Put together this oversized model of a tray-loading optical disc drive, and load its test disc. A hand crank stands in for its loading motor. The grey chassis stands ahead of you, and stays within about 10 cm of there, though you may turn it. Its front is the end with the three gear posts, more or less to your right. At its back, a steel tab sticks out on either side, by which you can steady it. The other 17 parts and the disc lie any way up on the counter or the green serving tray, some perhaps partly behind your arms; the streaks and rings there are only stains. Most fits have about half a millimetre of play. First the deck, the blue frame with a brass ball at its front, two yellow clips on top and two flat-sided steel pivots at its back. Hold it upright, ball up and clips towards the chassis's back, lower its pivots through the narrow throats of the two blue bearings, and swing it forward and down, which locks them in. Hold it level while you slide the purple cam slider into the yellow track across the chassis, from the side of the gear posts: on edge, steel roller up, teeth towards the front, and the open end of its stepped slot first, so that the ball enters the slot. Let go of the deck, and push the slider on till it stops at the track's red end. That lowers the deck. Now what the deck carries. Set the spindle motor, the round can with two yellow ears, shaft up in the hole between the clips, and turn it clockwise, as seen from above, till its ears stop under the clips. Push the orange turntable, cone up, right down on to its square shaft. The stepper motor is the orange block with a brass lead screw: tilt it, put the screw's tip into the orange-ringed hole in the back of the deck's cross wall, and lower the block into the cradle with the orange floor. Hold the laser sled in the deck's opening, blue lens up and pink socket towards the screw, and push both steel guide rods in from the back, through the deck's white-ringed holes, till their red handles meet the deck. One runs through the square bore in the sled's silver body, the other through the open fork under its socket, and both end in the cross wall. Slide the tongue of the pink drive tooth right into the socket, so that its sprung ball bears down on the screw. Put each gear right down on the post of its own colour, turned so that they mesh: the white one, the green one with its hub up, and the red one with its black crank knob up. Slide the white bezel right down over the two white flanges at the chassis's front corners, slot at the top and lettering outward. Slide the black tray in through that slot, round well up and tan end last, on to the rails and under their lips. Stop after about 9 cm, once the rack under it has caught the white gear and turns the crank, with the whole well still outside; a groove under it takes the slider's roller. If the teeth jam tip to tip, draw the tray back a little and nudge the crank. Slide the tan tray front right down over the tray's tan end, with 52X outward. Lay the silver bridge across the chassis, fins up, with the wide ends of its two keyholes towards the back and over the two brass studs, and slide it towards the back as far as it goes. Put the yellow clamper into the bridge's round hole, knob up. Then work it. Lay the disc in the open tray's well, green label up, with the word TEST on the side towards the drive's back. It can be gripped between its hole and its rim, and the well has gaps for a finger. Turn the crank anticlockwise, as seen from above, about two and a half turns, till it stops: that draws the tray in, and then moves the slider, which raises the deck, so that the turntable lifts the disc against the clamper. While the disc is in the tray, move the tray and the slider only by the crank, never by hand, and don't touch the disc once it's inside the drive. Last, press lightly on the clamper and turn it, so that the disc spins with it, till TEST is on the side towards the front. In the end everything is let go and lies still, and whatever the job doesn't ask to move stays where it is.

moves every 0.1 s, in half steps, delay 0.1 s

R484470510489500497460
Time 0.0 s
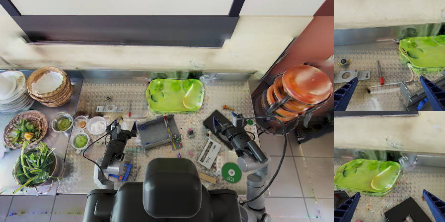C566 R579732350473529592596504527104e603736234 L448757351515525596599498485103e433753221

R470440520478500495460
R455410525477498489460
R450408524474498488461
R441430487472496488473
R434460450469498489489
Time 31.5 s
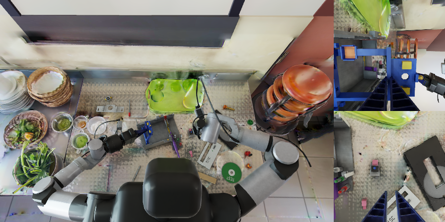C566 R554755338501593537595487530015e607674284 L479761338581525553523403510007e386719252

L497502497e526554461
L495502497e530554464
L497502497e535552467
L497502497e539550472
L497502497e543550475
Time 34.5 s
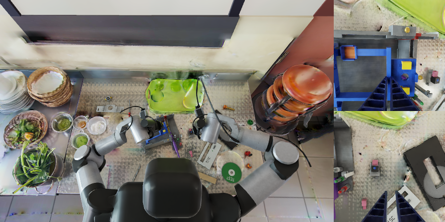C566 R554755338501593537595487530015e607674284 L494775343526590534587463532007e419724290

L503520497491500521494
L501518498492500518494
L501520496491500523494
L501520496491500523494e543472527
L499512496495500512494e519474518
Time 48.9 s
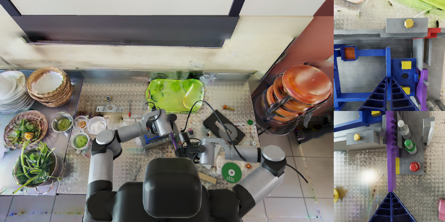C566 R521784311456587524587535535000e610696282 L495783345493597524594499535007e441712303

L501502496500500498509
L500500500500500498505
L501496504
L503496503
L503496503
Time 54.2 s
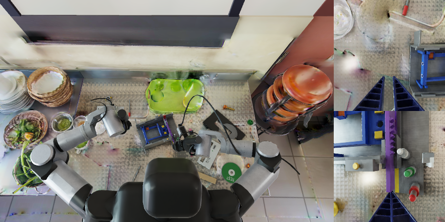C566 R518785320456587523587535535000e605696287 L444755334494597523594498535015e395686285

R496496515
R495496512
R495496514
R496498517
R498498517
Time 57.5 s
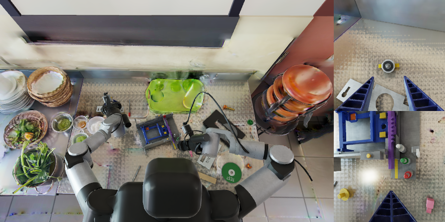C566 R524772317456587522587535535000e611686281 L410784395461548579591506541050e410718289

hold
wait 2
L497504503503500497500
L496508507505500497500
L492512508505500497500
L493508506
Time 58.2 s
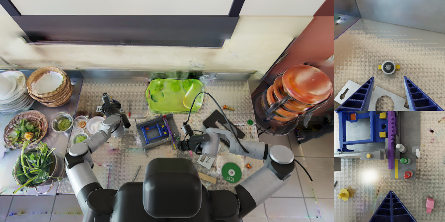C566 R524772317456587522587535535000e611686281 L410785397462546580591502541050e411719289

L491508506504498499500
L494508510
L494510510
L492504508
L496502509
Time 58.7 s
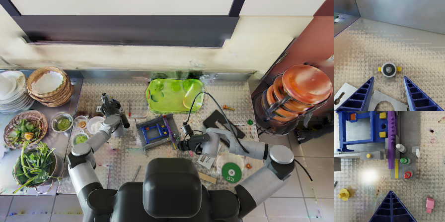C566 R524772317456587522587535535000e611686281 L409787398462545581591501542050e413720290

L495504512
L495504514
L494502510
L494504508
L494506510
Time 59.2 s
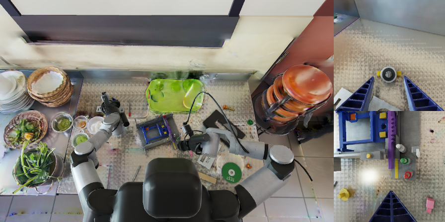C566 R524772317456587522587535535000e611686281 L407788401462545581591501542050e416721291

L493506512
L494502510
L497500505
hold
hold
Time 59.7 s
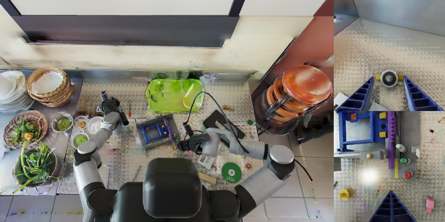C566 R524772317456587522587535535000e611686281 L407789403462545581591501542050e418721292

hold
hold
L500500500502502500460
L500500500502500500460
L497502497500500500463
L498502499500500500474
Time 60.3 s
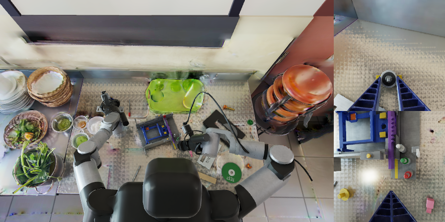C566 R524772317456587522587535535000e611686281 L407789403463544582591501541026e418721292

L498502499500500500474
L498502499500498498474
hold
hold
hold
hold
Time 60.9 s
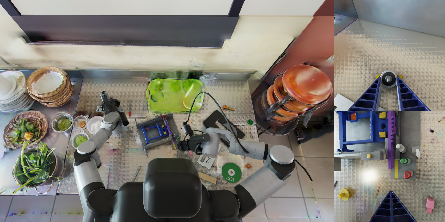C566 R524772317456587522587535535000e612685280 L407789403463544581591500542026e416719291

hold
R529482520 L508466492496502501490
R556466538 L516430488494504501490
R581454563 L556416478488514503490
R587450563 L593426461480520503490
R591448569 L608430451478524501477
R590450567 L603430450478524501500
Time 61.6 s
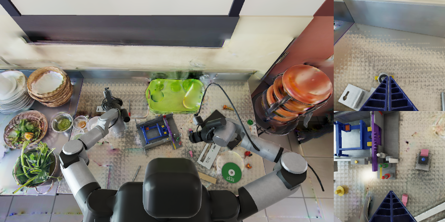C566 R542761329455587521586536537000e616678273 L421773393470556577595508531000e407709291

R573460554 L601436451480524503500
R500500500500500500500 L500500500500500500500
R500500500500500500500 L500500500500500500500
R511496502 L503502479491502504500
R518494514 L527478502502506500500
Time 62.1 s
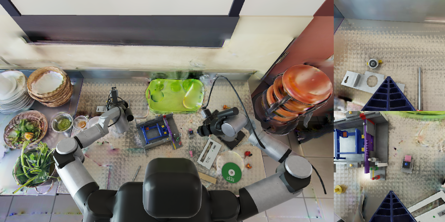C566 R550756334455587522586535536000e617676271 L431767388476563574597511522000e405703291

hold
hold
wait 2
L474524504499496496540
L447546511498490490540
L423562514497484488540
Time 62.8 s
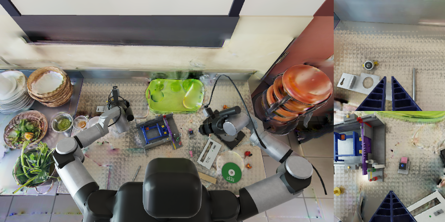C566 R550756334455587522586535536000e617676271 L428770389476563573597510524020e405704291

L418566518499482488521
L433556514500486490507
L449540510501488494500
L475518506501494496500
L492506500
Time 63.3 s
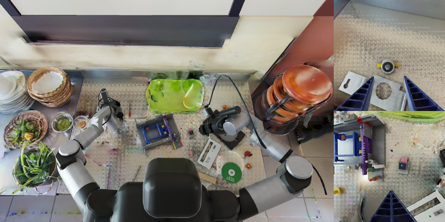C566 R550756334455587522586535536000e617676271 L413783392473566570594502535050e405709290

hold
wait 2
L499502506494504508500
L500506510488506517500
L499504515488506517500
L497506513491504513500
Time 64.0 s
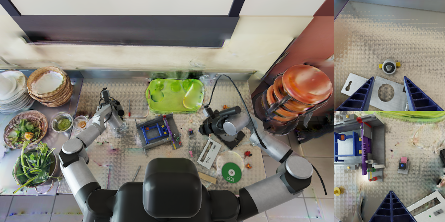C566 R550756334455587522586535536000e617676271 L412784393470568567594510532050e409709292

L493506512492502510500
L496508509494502510500
L496502509498502507500
L496504507
L494506510
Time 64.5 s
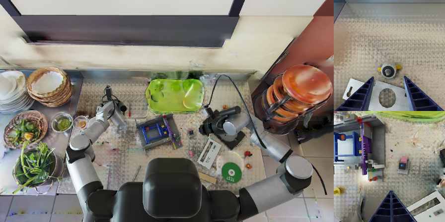C566 R550756334455587522586535536000e617676271 L411786396466569564594519529050e415710296

L494510510
L496508509
L496506509
L497508511
L495508512
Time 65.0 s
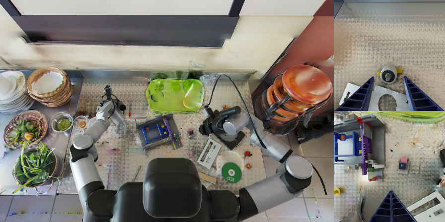C566 R550756334455587522586535536000e617676271 L410789398467569564594519528050e418711297

L494506510
L497502505
hold
hold
hold
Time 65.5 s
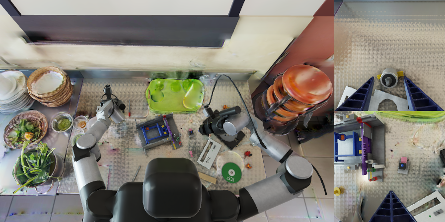C566 R550756334455587522586535536000e617676271 L409790399466569564594519529050e420712297

L500498502500500500460
L500498502500500500460
L500498500500500500463
L500498500500500500473
L498500500500500500473
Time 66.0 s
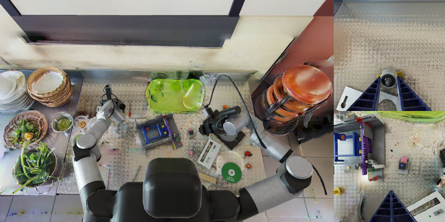C566 R550756334455587522586535536000e617676271 L410790399467569564594519528028e420712297

L498500500500500500473
hold
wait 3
L507464496498502500490
L515430492496502501490
L553418479490510502490
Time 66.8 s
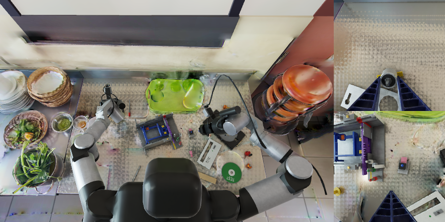C566 R550756334455587522586535536000e617676271 L410783398466570563594520528028e417708297

L587430460480520503490
L600434453478524503490
L594430455480520503490
L597440452480520503490
L598446454480522503490
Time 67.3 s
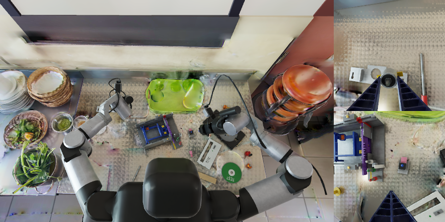C566 R550756334455587522586535536000e617676271 L431768386473580554596526509028e414698299

L603470448480524503490
L607486447482522500490
L608498443480524501490
L606496444482524500490
L608498443482522500490
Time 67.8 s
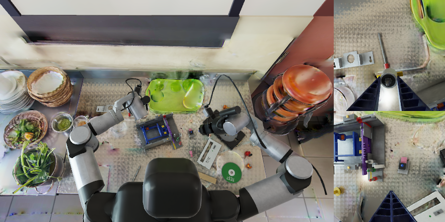C566 R550756334455587522586535536000e617676271 L458763372482589542595527483028e423694303

L608498443482522500490
L604508446481524498490
L602516446483524498490
L600522445483522498490
L602524444483524498490
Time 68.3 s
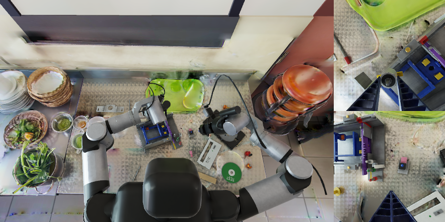C566 R550756334455587522586535536000e617676271 L486766356491595529589521459028e438695306

L583530453485520497490
L567534461487516499490
L533534482494506499490
L509530496
L495518503
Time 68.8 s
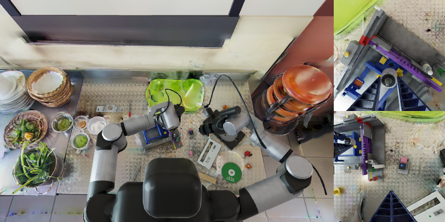C566 R550756334455587522586535536000e617676271 L503774347497598520582514445028e450699306

L498506500
hold
hold
L498508500
L498514500
L500512498
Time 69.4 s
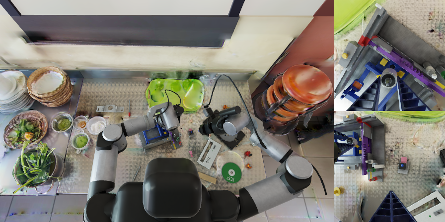C566 R550756334455587522586535536000e617676271 L503776347496598520582514445028e450700306

L500512498
L500514500
L500514498499500502490
L500512498
L500514500
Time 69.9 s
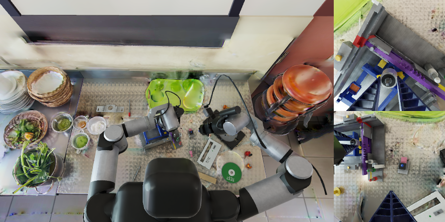C566 R550756334455587522586535536000e617676271 L503779347496598519582514445028e451702306

L500512500
L500512498
L498514500
L500512498
L500510498
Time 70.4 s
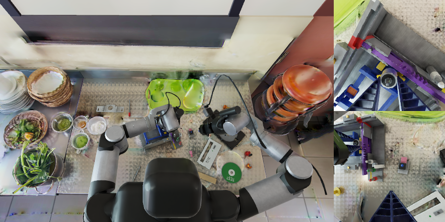C566 R550756334455587522586535536000e617676271 L503782347495598519582515445028e452703306

L500510500
L498510500
L498510499
L500508498
L500506498
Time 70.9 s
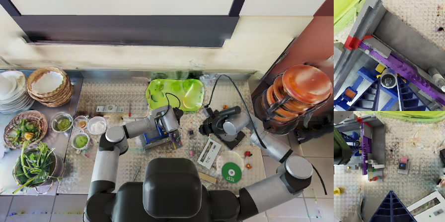C566 R550756334455587522586535536000e617676271 L502784347495598519582515445028e452705305

L500508498
L498514499
L500510498
L500504498e504494501
L500500500
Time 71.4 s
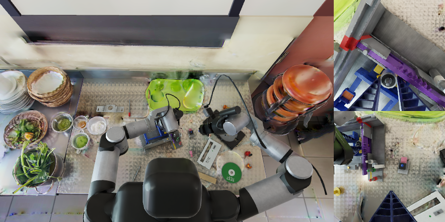C566 R550756334455587522586535536000e617676271 L502786347495598519582515445028e452705305

hold
hold
hold
L500500500500512500490
L502500500498522500490
L501500498496524499490
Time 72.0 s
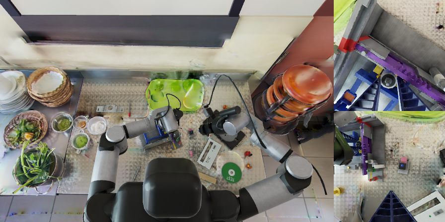C566 R550756334455587522586535536000e617676271 L502786347496598519579515440028e451704305

L501500498496524499490
L502500500498524499490
L501500498498526499490
L501500498498526499490
L501500498498524499490
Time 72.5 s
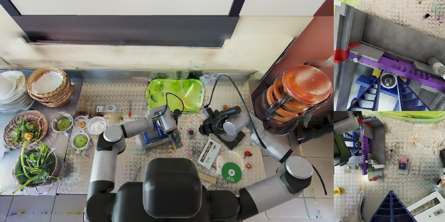C566 R550756334455587522586535536000e617676271 L503786347501599517562512423028e449704306

L501500498498524499490
L501500498498524499490
L501500498498526499490
L500500498496526499490
L500500498496524499490
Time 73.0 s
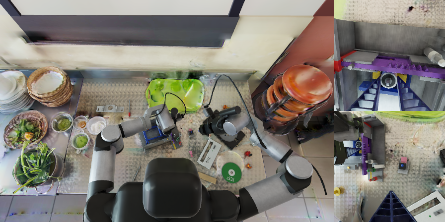C566 R550756334455587522586535536000e617676271 L503786347506599513539510409028e447703306

L500500500498522499490
L500500500498524499490
L500500500498524499490
L500500500498524499490
L500500500498524499490
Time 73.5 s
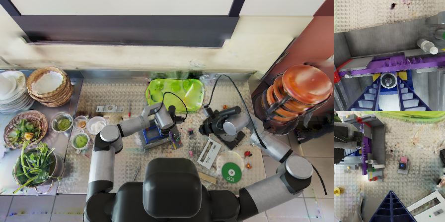C566 R550756334455587522586535536000e617676271 L503786347509599510519508402028e446703306

L500500498498524499490
L500500500500500500490
L500500500500500500490
L500500498500508500490
hold
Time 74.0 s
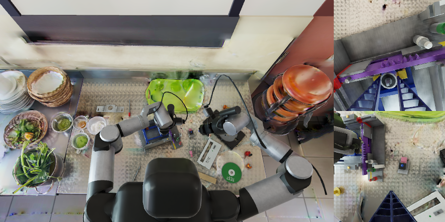C566 R550756334455587522586535536000e617676271 L503786347511599508508507401028e446703306

hold
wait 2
R500500500500500500540 L500500500500500500514
R500500500500500500540 L500500500500500500507
R500500500500500500540
R500500500500500500522
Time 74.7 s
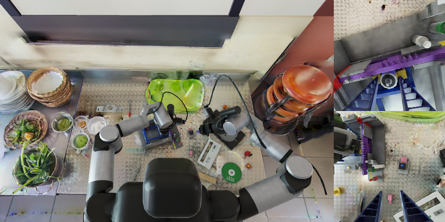C566 R550756334455587522586535536037e617676271 L503786347511599508508507401035e445703306

R500500500500500500508
hold
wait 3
R518500491487522505500 L498484499
R539500482473542509500 L497466497
R554502479465554510500 L498450499
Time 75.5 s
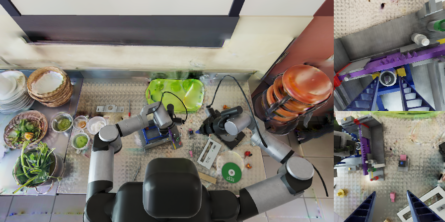C566 R552756333455587521589540524052e618676269 L502784346510599507508507401035e445702306

R558502476462560513500 L500446498
R560504475460562512500 L500456498
R560504475460562512500 L500466498
R560502475461562509500 L500482500
R562502475461562507500 L502492501
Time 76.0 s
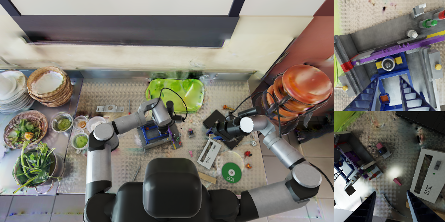C566 R568756326455588514575546452052e620673262 L501774346511599508508507401035e442697307

R559502473461562509500
R559504473461562507500
R559504473460562506500
R560502475460562506500
R562502475460562504500
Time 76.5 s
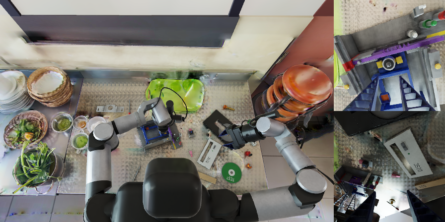C566 R583756319455589507529522407052e621670256 L501774346511599508508507401035e442697307

R559502473462562503500
R557502474462562503500
R559502473459562502500
R559502473461562499500
R559502473463562499500
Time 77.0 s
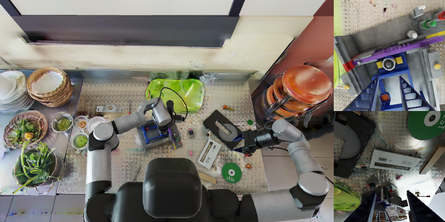C566 R597756313455589501477489403052e622670254 L501773346511599508508507401035e442697307

R559502473461562499500
R560504475460562497500
R554516477460562495500
R548526478460562495500
R546534477462562495500
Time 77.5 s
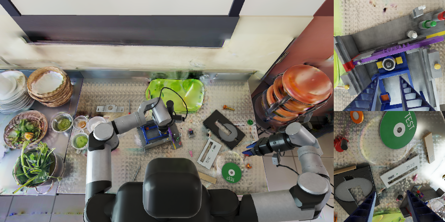C566 R612758306455589494428460443052e622670253 L501773346511599508508507401035e442697307

R548538478462562495500
R546540479461562493500
R546538479461562491500
R546538477461560491500e503540514
R548540476460560489500e502546516
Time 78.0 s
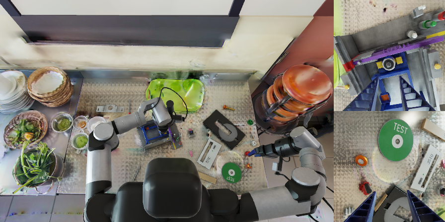C566 R624768300456589487410456509052e622676257 L501773346511599508508507401035e442697307

R545538481462562489500
R545538481462560489500
R537530483471548491500
R530522489479536491500
R517512494488518495500
